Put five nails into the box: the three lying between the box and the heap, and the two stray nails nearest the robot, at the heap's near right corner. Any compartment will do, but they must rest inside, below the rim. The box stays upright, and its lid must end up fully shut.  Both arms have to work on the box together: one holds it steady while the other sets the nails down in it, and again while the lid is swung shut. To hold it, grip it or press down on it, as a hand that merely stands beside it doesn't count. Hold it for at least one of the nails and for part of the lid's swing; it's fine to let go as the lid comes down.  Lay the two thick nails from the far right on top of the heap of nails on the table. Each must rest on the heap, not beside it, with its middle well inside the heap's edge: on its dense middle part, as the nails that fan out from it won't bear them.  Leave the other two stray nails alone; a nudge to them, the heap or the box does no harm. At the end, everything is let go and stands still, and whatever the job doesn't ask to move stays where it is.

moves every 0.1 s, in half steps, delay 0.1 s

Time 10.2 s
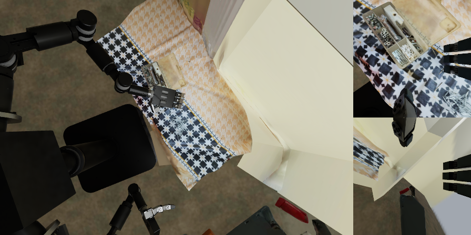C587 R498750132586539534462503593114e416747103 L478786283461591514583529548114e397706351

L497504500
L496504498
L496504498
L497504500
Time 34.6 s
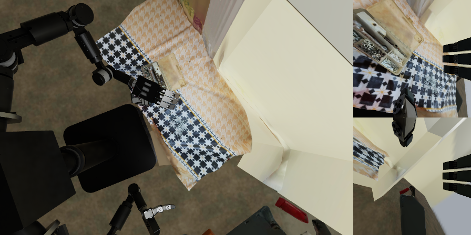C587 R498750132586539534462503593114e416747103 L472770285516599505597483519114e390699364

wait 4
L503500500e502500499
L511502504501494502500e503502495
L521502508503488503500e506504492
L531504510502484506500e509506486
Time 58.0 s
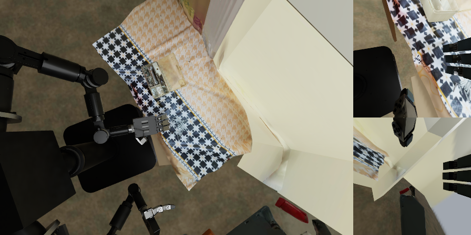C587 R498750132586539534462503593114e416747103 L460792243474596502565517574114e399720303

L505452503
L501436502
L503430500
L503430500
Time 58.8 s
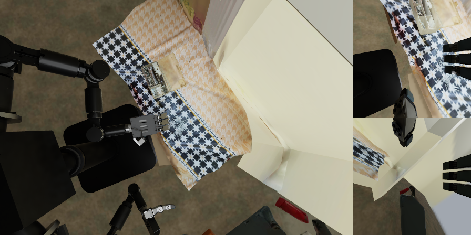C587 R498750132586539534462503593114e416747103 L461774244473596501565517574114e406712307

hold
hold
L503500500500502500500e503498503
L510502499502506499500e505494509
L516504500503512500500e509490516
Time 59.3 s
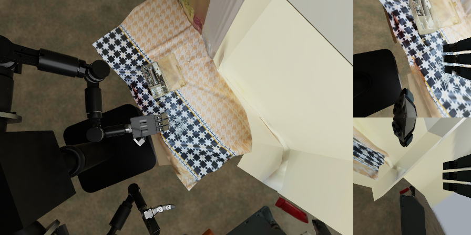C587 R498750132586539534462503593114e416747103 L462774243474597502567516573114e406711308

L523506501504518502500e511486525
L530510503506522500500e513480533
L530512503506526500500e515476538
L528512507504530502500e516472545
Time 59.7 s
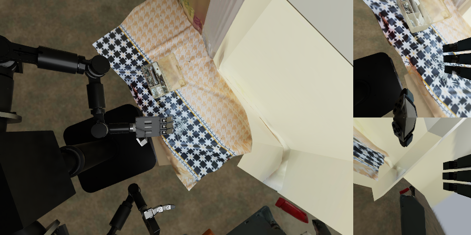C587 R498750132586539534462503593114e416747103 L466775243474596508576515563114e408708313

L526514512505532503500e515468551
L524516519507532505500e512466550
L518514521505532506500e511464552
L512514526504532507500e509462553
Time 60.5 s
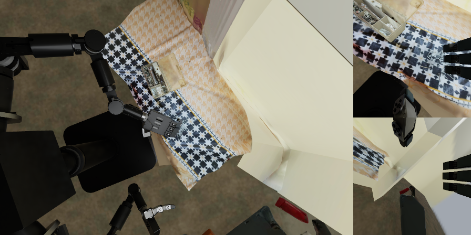C587 R498750132586539534462503593114e416747103 L472781251475593527595519522114e412693334

L488500535499522511500e496466544
L488498532498520510500e496468538
L487496528498518507500e495472531
L487494522500514506500e496478525
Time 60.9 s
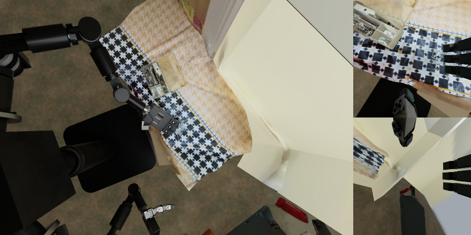C587 R498750132586539534462503593114e416747103 L469781258473591531596526506114e412687342

L490494516498508504500e495486518
L492496509e496492511
L497500505e498496504
hold
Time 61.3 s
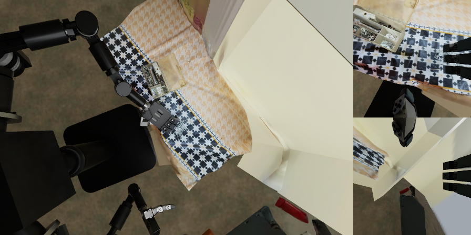C587 R498750132586539534462503593114e416747103 L468780261472591531596528502114e411684346

hold
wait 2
L492508499500492503500
L483516502500484503500
L486512502500488500500
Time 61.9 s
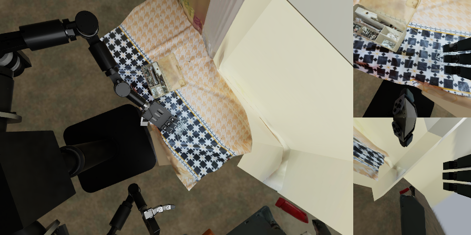C587 R498750132586539534462503593114e416747103 L466782262470590530595529507114e410686346

L484512500500488500500e481540509
L483516502500482500500e477550507
L483516502500486503500
L492518499
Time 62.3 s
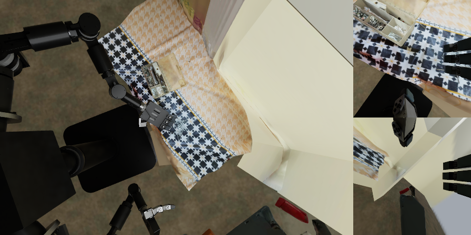C587 R498750132586539534462503593114e416747103 L463785262467590527594530516114e407692346

L493522495
L490526495e480538502
L493516498e480532504
L496506498
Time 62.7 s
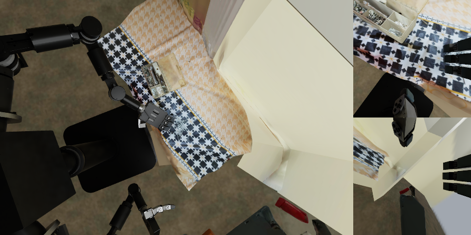C587 R498750132586539534462503593114e416747103 L462788261468591527594529517114e406697346

hold
L493502495498492501500
L488502492500484500500
L486502491500484500500
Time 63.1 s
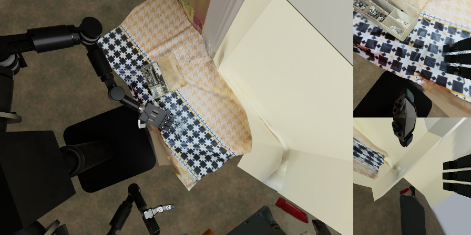C587 R498750132586539534462503593114e416747103 L462788260466591525593529521114e404700345

L486502491500484500500
L488500489500482500500
L488502489500482500500
L489502491500484500500
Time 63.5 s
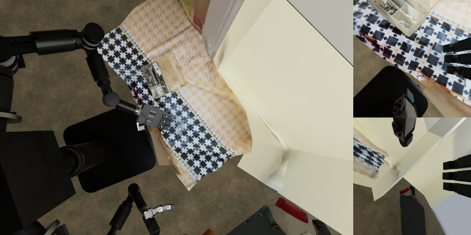C587 R498750132586539534462503593114e416747103 L459788258463591520590529533114e404705341

L489500491500484500500
L491500489500484500500
L491502489501484502500
L491502489501482502500
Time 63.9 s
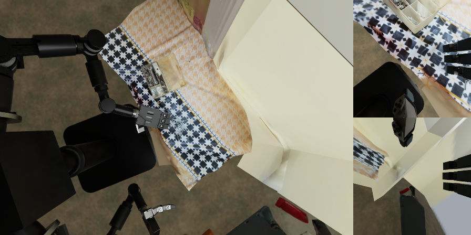C587 R498750132586539534462503593114e416747103 L457788256461591515585529544114e403709336

L491502489500482500500
L490502485500476500500
L488502481500468500500
L487502479501466502500
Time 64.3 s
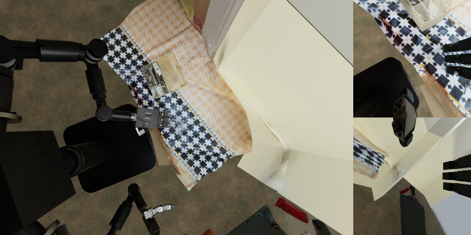C587 R498750132586539534462503593114e416747103 L456788253459591508576529558114e402714327

L487500477501468502500
L490502480500466500500
L493502480498466501500
L494502481500466500500
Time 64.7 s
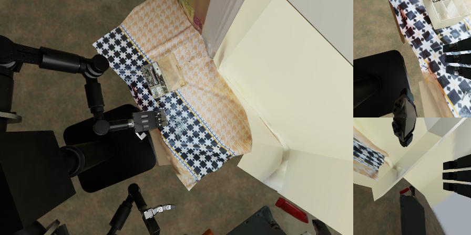C587 R498750132586539534462503593114e416747103 L454788248458591497559530575114e400719312

L496500480500466500500
L498500480501468502500
L498502483501468502500
L498502489501474502500
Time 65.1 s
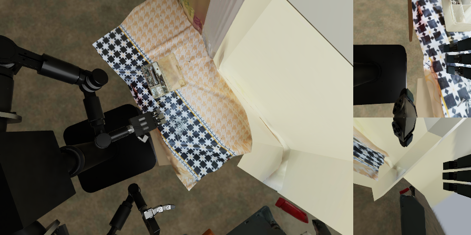C587 R498750132586539534462503593114e416747103 L454789244461591485535530589114e397719295

L499500490500482503500
L501502492498482501500
L499502493500482500500
L499502493501484502500
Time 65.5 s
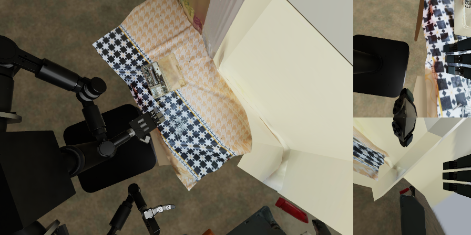C587 R498750132586539534462503593114e416747103 L455789243463591480523530592114e395718285

L502502493501484502500
L503500495501484502500e484488455
L500500494501484502500e484484455
L503496497500490500500
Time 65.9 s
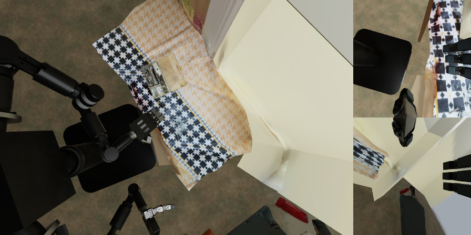C587 R498750132586539534462503593114e416747103 L456789242465591476511530595114e393715276

L506488500
L507478502
L508468503
L505472503500500500483
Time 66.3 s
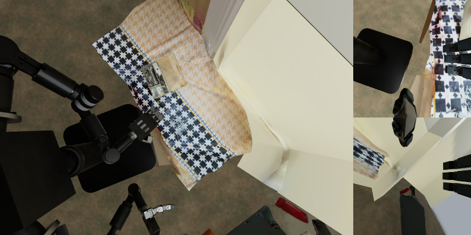C587 R498750132586539534462503593114e416747103 L456786242465590475508529595114e394713274

L501482502500500500483
L500484500500500500486
L500482500500500500483
L500490500
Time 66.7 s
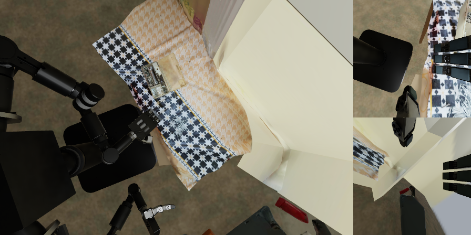C587 R498750132586539534462503593114e416747103 L456781242465590475508530595080e395713276

Le494508500
Le493508498
hold
hold
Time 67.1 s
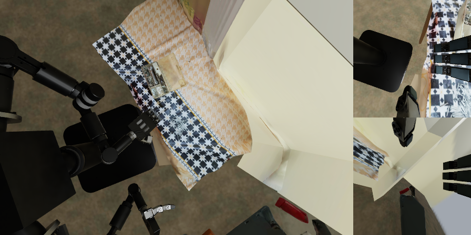C587 R498750132586539534462503593114e416747103 L456780242465590475508529595081e395713276

L512500505499502496500e501502507
L544498517501508486500e506510524
L583494531502516472500e511516546
L609486542502526463500e515524572
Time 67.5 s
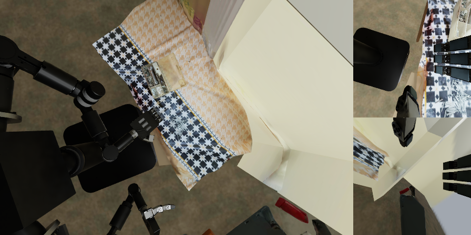C587 R498750132586539534462503593114e416747103 L463780245471593476514529595081e396715281

L617478549506536458500e517526595
L612474545507544457500e513522611
L587476538508552461500e508516624
L552484529512560468500e503508633
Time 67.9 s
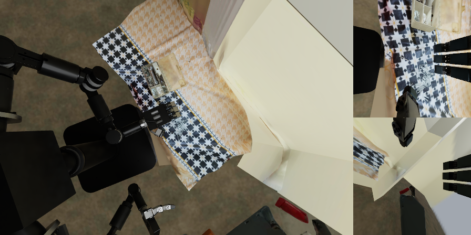C587 R498750132586539534462503593114e416747103 L487775253496599484549516586081e398719301

L514500525514564477500e493500637
L476518521515564487500e484492634
L440536523516560497500e478482626
L415548527515554505500e474476613
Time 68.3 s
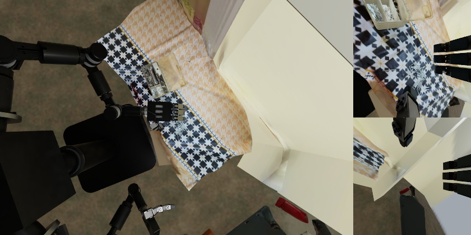C587 R498750132586539534462503593114e416747103 L487776257505600492584500554081e397719330

L403552532515548511500e471474600
L409546532513538512500e472476580
L426536528509528511500e478480557
L455522518504516507500e487488533
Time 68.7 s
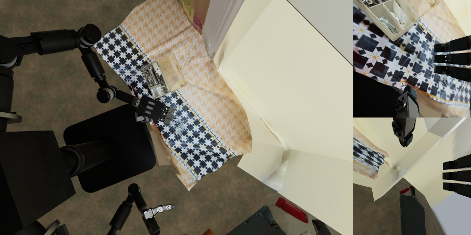C587 R498750132586539534462503593114e416747103 L466787263495600501598505521081e391714349

L484508509503506503500e494496511
hold
hold
hold
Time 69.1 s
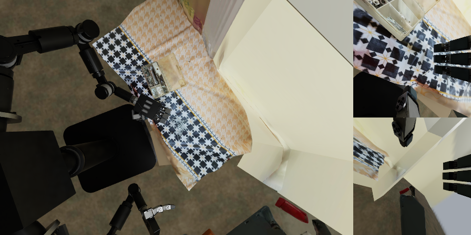C587 R498750132586539534462503593114e416747103 L463789264493600503598506518081e390713353

hold
L494510500500504497500
L489520502500508497500
L490522504502508499500
L490524501
L489524496
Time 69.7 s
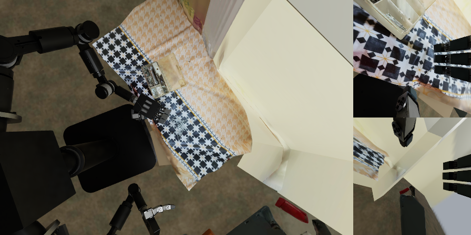C587 R498750132586539534462503593114e416747103 L462792265495600503599505514081e389714352

L488526495
L495516497
L499504498
hold
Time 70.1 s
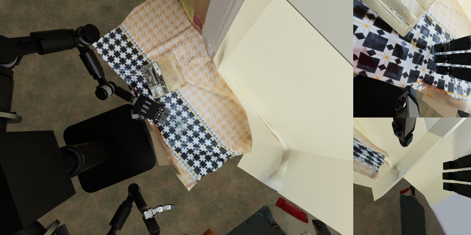C587 R498750132586539534462503593114e416747103 L461795264496600503599503514081e388716351

L492502494500494500500
L491502489500488500500
L488502486498486501500
L487502485498486501500
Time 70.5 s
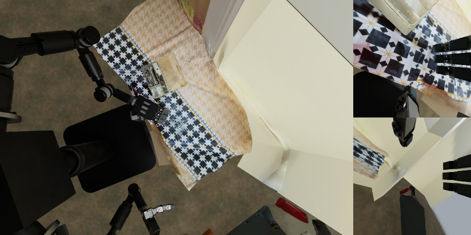C587 R498750132586539534462503593114e416747103 L460795263496600503598503522081e387719348

L486502481498480501500
L483502478498474501500
L486504481497484503500
L486504481497484503500
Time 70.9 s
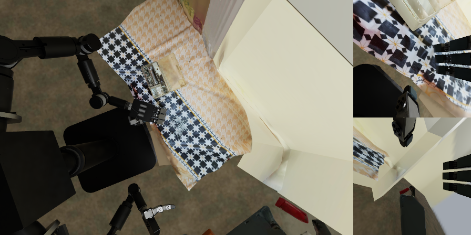C587 R498750132586539534462503593114e416747103 L458795260496600503594503535081e385724343

L486502478498476501500
L487502482498484501500
L488502481498484501500
L489500478500476500500
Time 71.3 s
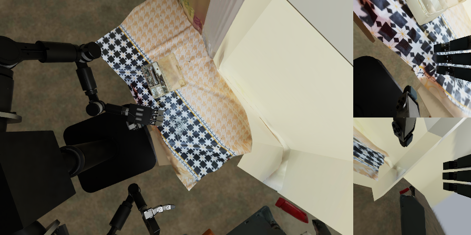C587 R498750132586539534462503593114e416747103 L455795256495600501588504547081e382729335

L488502484500484500500
L489502488
L491502492
L490500495
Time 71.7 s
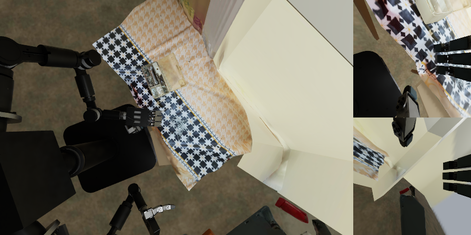C587 R498750132586539534462503593114e416747103 L454795253495600500584504554081e380732328

L492500497
L500496500
L507490502
L508478503
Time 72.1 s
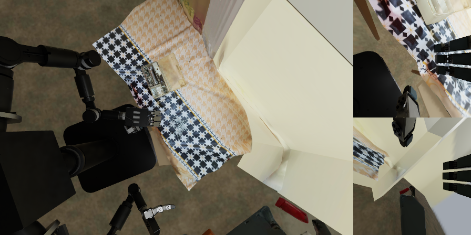C587 R498750132586539534462503593114e416747103 L453795253495600500584504555081e380732328

L505468503
L516468500498500501491
L527468497498500501491
L518480500
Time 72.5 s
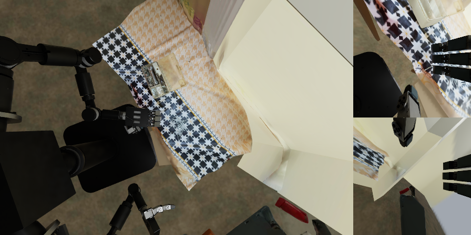C587 R498750132586539534462503593114e416747103 L455789252494600500584505554070e382731330

L506496500
hold
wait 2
L508508503500502494496
L517514507499504490500
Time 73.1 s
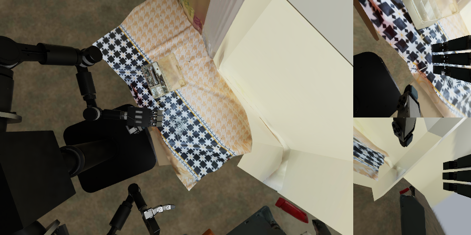C587 R498750132586539534462503593114e416747103 L458788253496600499584504554066e384730330

L516516510501504489500
L515514508499504490500
L515514505501504492500
L510508505
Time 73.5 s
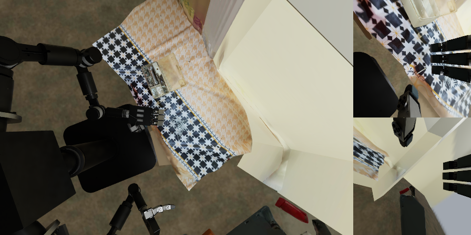C587 R498750132586539534462503593114e416747103 L461791254502600499585499552066e383730330

L507506505499500496500
L510508502498502494500
L510510505500504494500
L510508505500502494500
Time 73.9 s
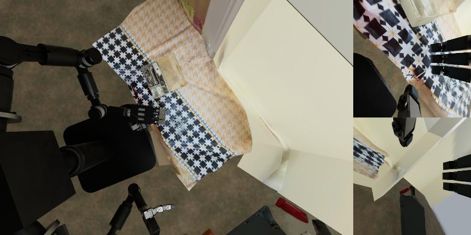C587 R498750132586539534462503593114e416747103 L463793256506600498586496551066e382731330

L508508503500502494500
L507508502500502494500
L508506503
L507506502500502497500
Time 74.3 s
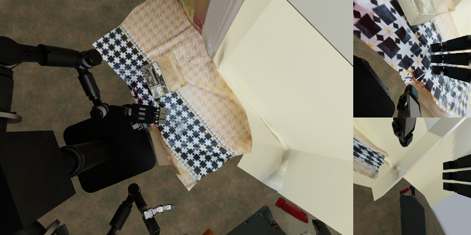C587 R498750132586539534462503593114e416747103 L465794256510599498586492550066e382731329

L505504503499502496500
L504504502
L504504502500500497500
hold
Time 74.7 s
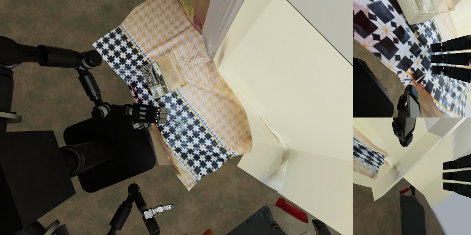C587 R498750132586539534462503593114e416747103 L466795257512599498587491549066e382732328

L500504500
L500504500
L500504500
L499504498
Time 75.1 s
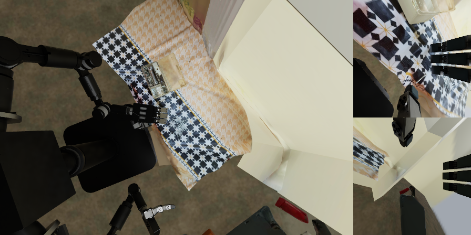C587 R498750132586539534462503593114e416747103 L466796257513599498587490549066e382732327

L499506498
L502506499
L500504500
L500504500
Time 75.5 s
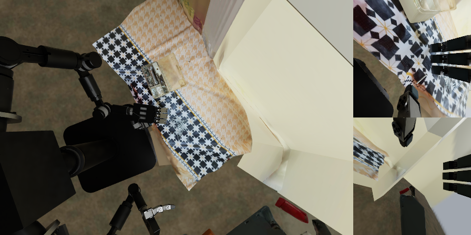C587 R498750132586539534462503593114e416747103 L466797257513599498587490549066e381732326

L500504500
L499506498
L499506498
L500504500
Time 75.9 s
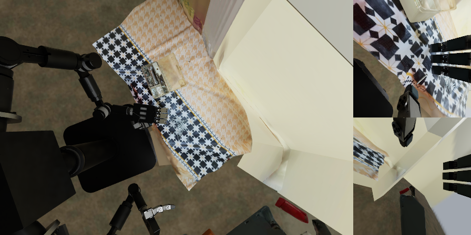C587 R498750132586539534462503593114e416747103 L467798257514599498586489549066e381733326

hold
hold
hold
hold
L497502500500502500473
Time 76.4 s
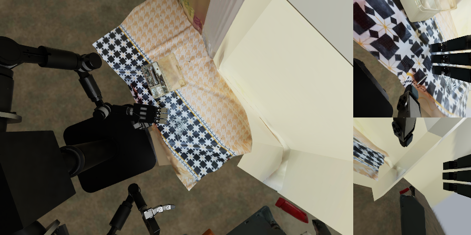C587 R498750132586539534462503593114e416747103 L467798257514599498586489549066e381733325

L499502498500500500473
hold
hold
hold
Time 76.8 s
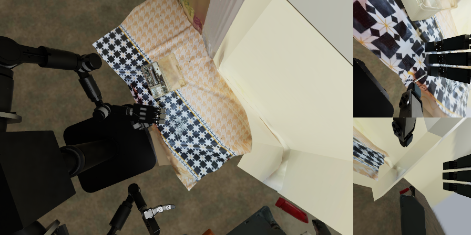C587 R498750132586539534462503593114e416747103 L466798256513599498587489549038e381733325

hold
L500494500
L500488500
L515472514
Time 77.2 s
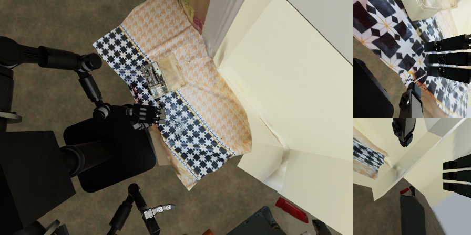C587 R498750132586539534462503593114e416747103 L466798256513599498587490549038e382732327

L531458526
L523470520
L508488506
L501496502
